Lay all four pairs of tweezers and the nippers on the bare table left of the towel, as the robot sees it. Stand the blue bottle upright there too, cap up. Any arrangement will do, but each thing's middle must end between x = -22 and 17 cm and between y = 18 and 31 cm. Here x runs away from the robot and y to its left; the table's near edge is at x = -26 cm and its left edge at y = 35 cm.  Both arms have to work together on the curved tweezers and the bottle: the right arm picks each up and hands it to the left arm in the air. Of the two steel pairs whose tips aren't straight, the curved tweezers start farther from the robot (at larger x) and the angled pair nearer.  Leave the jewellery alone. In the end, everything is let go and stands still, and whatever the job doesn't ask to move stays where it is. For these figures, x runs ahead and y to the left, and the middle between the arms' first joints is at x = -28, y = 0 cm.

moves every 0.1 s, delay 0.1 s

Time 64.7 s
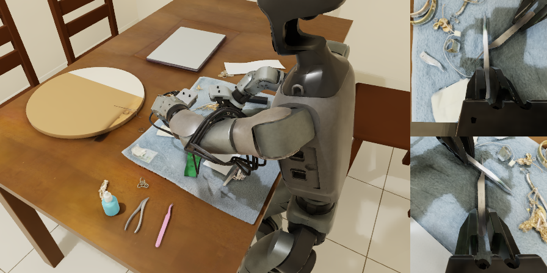C543 R504666443436576492487499599010e574630436 L487665435531582548583501445007e495613375

R502503498 L502502499
R502503499 L502502499
R502503499 L501502499
R502503498 L501502499
R502503499 L501502498
R502503499 L501502498
R502503498 L502502499
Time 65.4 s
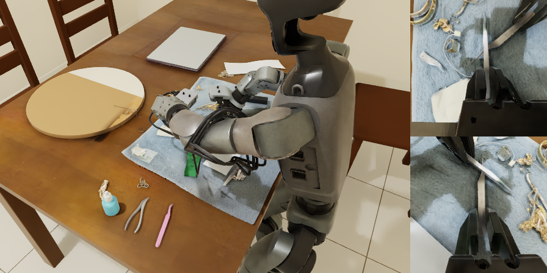C543 R504666443436576492487499599010e575630436 L487665435531582548583501445007e495613375

R503501499 L501500499
R504499499 L501498499
R509499500 L501498499
R514499501
R517498503
R518499504 L495499500
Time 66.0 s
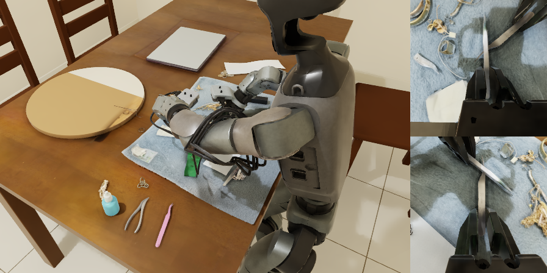C543 R506665442436576491486500599010e577629436 L489665435534582547582498443007e495613375

R518497506 L492498500500498503494
R518495506 L489496500500497504494
R515484506 L485485498500496504494
R511474506 L481475495500495505494
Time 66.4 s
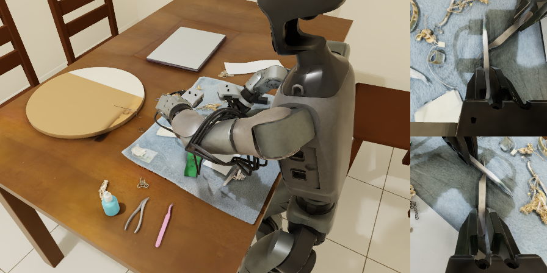C543 R511664442435576490486501599010e581628435 L493664435539580545580496440007e495613375

R509473506 L476470492500494506494
R508477507 L473471490500493506494
R508488508502502498491 L474482492500492506494
R509496509502503497491 L475491495500492506494
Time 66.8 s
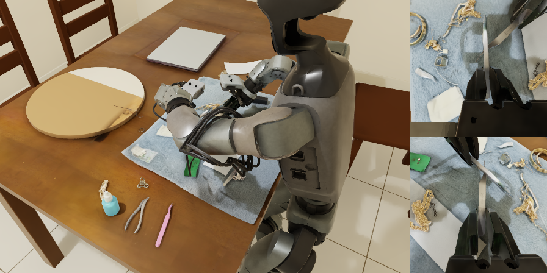C543 R511655441435575487483502599010e581627438 L493655434540580544578495438007e492611372

R508501510502504497491 L475496496500492506494
R508502511502504497491 L474497497500492506494
R508502511502504497491 L474497497500492506494
R508502511502503497491 L474497497500492506494
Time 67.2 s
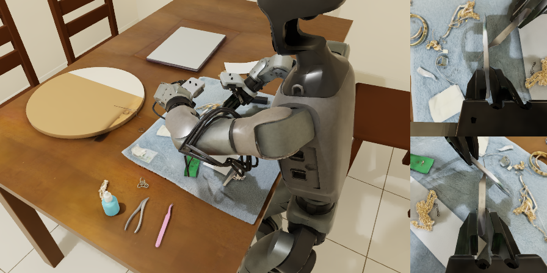C543 R512654440435574487483502598010e580627438 L494654433540580544578495438007e491610371

R507502511502503497491 L474497497500492506494
R507502511502504497491 L474497497500492506494
R507503511502504497491 L474497497500492506494
R508503511502504497491 L474497497500492506494
R508503511502504497491 L474497498500492506494
R507503511502504497491 L474497497500492506494
R507502511502504498491 L474497497500492506494
R500500500500500500491 L500500500500500500494
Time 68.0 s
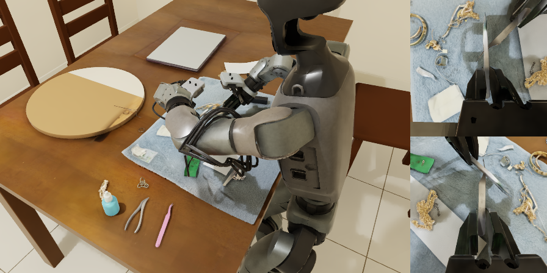C543 R512654440435575486482502598010e580627438 L494654433541580544578495438007e491610371

R500500500
L497499500
R500499502 L496496502
R500498503 L495496502
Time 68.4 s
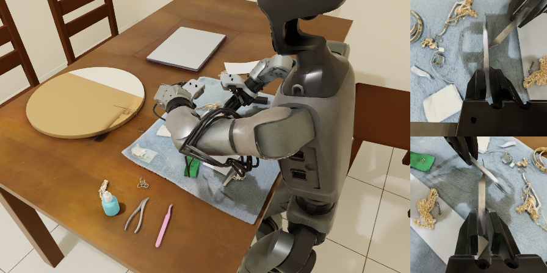C543 R512655440436575486483504598010e580627438 L494656432541580543578493438007e491611371

R500498503 L494496502
R502500505502504500491 L490498500501496503493
R504501507502507499491 L487499498500492504493
R505502505503513498491 L486500497500486504493
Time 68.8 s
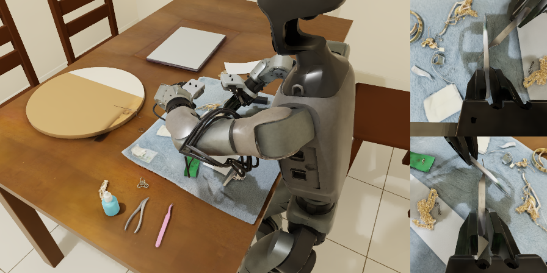C543 R512655440435575487484503599010e580627437 L494655432541580543578494438007e491611370

R506503504503518497491 L486501496499480504494
R506503503504520497491 L488500496499478504493
R505502502504519497491 L489499496500478503493
R505502504504513497491 L489498497500485503492
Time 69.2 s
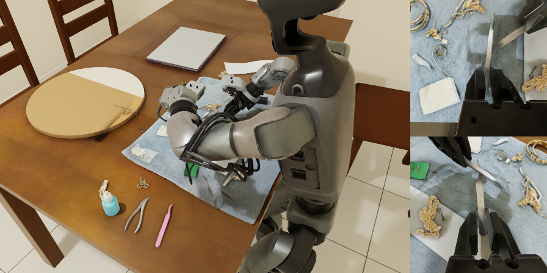C543 R513655438434575497500504600010e578631432 L494656431532582548587495452009e491613368

R504501506503508497490 L489497499500491502492
R504501509502498496490 L487497501500501502492
R505502512502491496490 L486498501500508502492
R505503514500486496490 L485500501500514503492
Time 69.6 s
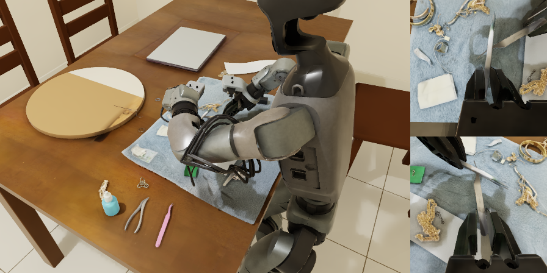C543 R512655439434575501502501600011e578631431 L494655431531581549589493455008e491613367

R504504514499484497490 L483501500500516504493
R504504513500491497490 L483502498499509504493
R505505509500498497491e507490510 L484502496498502504493
R506505507500502497491 L485502495498498504493
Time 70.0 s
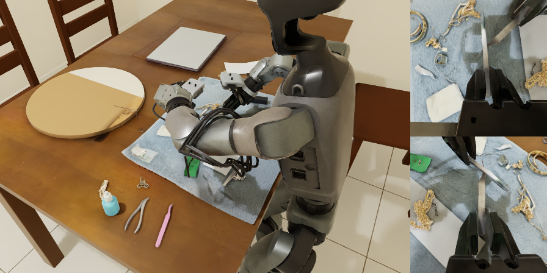C543 R512654441435575488483501599010e581626439 L493655433540580544579494439008e491611371

R506504507500503497491 L485501496499497504493
R506504508501503497491 L485501496499496504493
R506504508501503497491 L486501497499496504493
R506504508501503497491 L486501496499496504493
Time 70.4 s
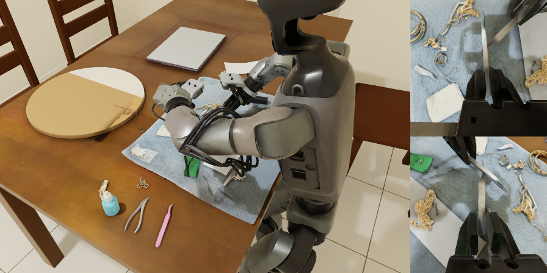C543 R512654441435575488483502599010e581625440 L493655433541580544578494438008e491610371

R506504508501503497491 L486501496499496504493
R506504508501503497491 L486501497499496504493
R506504508501503497491 L486501497499496504493
R506504508501503497491 L486501497499496504493
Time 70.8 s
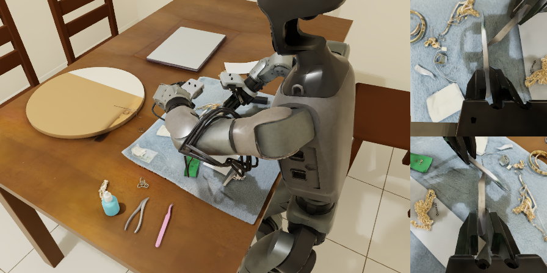C543 R512654441435575487483502599010e581626439 L493655433540580544578494438008e491611370

R506504508501503497491 L486501497499496504493
R506504508501503497491 L486501497499496504493
R507504507502510497491 L483501495499489505493
R508505506504516497491 L480500494499482506493
R508504501504524497491 L484499494499474505493
R508505500505528498491 L488499495500469504493
R509504502504521496491 L488498495500476504493
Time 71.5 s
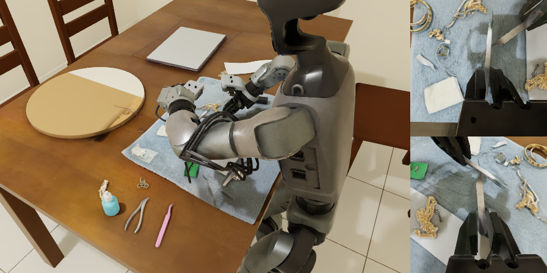C543 R512655438433575499501502600011e579630434 L493656431531582549588496452009e491612368

R506500503504513496489e498496510 L488496497500483504492
R505500501502510495489e496494515 L487495499501487504491
R507502503499502495489 L486497499500496503491
R506503508499493497490 L484498499500505503492
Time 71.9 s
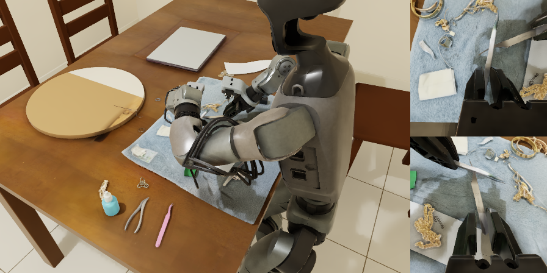C543 R513655438435575512516498599012e578630434 L493656431523582553594496466009e492615366

R505503515500481497490 L480498501500516504491
R504506516499475497490e520451540 L477501500499522504492
R503506517500480497490 L477502499499517505493
R505508515501489496491 L478505495497509505493
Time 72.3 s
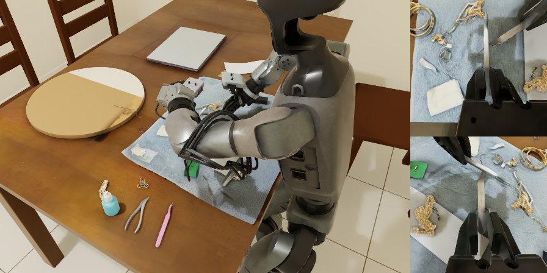C543 R512653441434575494491500600010e583619445 L493654433536580548583496445008e491611369

R507509507502503496491 L482505492497495505493
R509507503503514496491 L484502492498484505493
R509506498503523496491 L487501492499474505493
R508503497504528496491 L491499493500469503493
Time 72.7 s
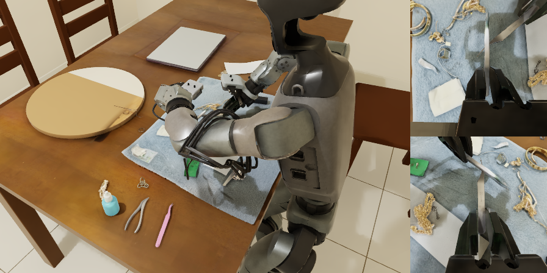C543 R512655440434575495494501600010e583619445 L492656432534582547584496446008e491611369

R508503498503522496490 L490497496500473504493
R506501499503513497489e492513486 L489494498501481504492
R505500507503500498489e505489512 L487494502502495504491
R504502509501491498489 L484496501501505503491
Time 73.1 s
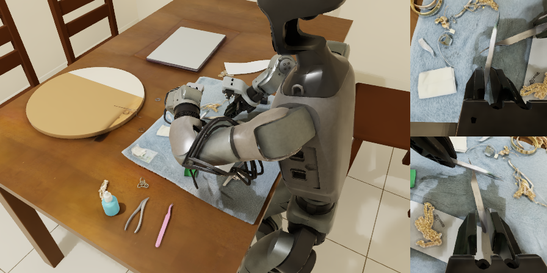C543 R513655438436576512517499599012e580627437 L493656430522582552594496466010e492615366

R503503514500481497490 L482497502500516503491
R503504517499475497490 L479500501499522504492
R504506516500480497490 L479501500499518505493
R505507515501488497491 L479503497498511505493
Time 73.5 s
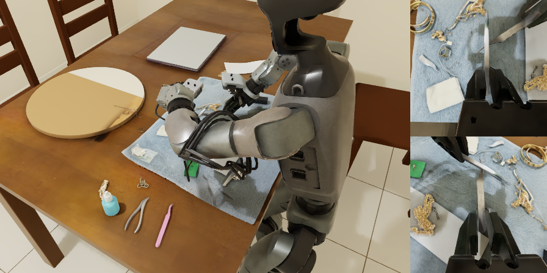C543 R512654441434575495492500600010e584617446 L492654433535581547584495446008e491611368

R506508508502503496491 L483504493498496504493
R508507503503513496491 L486503492499485505493
R509506497503523495491 L489501491499474504493
R508503496504528496491 L492498494500469503493e505519487
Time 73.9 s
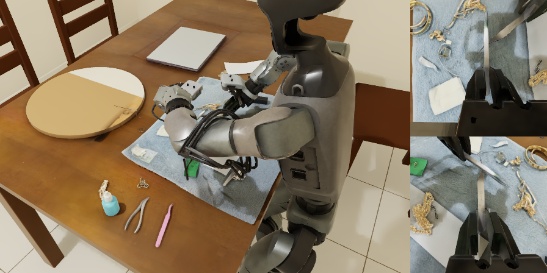C543 R512655440434575496495501600010e583618446 L491656432533582547584496446008e491611369

R508503497503522496490 L491496496500474503493e506517493
R506500498503513498490e495510490 L488493500501481505493
R504499505502500499490e506487513 L485492504502495506492
R504501507500491498490 L483495502501505505492
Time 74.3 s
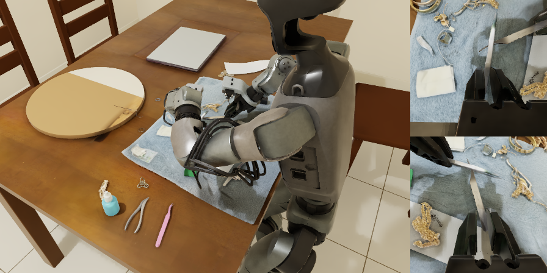C543 R513655439437576513518498598011e580626438 L493657430523583551594495467009e492616366

R503503511499480498490 L481497502501517504492
R503505517500474497490 L479499502500523504492
R503505516500479497490 L480500501500518504493
R505507515501488496491 L481503497499511504493
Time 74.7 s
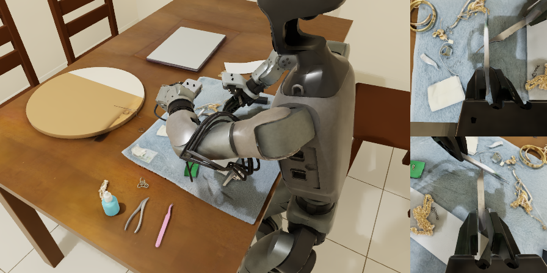C543 R512654441434575495492500600010e584616447 L491655432534581547584496447008e491612369

R507508512502496496491 L483503495498503504493
R507507512503500496491 L484501495498499505493
R507506511503502496491 L485501495498497505493
R507506511503502496491 L486501496499497504493
